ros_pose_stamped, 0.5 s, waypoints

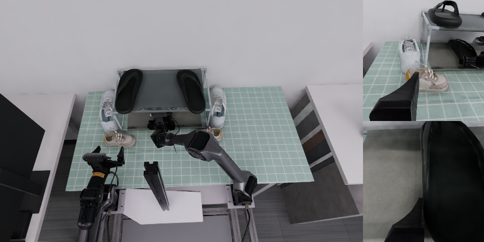R 397 62 26, 77 -2 -64, -3 -100 -2, 90. L 176 278 176, 95 -11 -29, -9 -99 7, 100. Camera -187 -15 1040, 50 -3 -87, -4 -100 1
right_pose: {position: {x: 0.3965, y: 0.0622, z: 0.0255}, orientation: {x: 0.906, y: -0.019, z: 0.423, w: 0.000}}
right_gripper: {position: 0.0896}
left_pose: {position: {x: 0.1757, y: 0.2781, z: 0.1756}, orientation: {x: 0.803, y: -0.014, z: 0.593, w: 0.057}}
left_gripper: {position: 0.0998}

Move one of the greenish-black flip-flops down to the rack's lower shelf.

right_pose: {position: {x: 0.3968, y: 0.0614, z: 0.0248}, orientation: {x: 0.906, y: -0.019, z: 0.423, w: 0.002}}
right_gripper: {position: 0.0998}
left_pose: {position: {x: 0.1757, y: 0.2780, z: 0.1757}, orientation: {x: 0.803, y: -0.014, z: 0.593, w: 0.057}}
